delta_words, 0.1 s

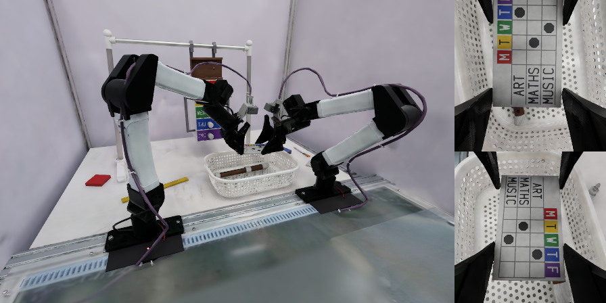R 131 309 756, -93 33 -16, -19 -5 98, 76. L 46 301 739, 69 70 19, 21 5 -98, 76. Camera 456, 0 40 91, 100 0 0

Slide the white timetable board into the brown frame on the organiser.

R close 40 L right 0 tipaway 0 close 35
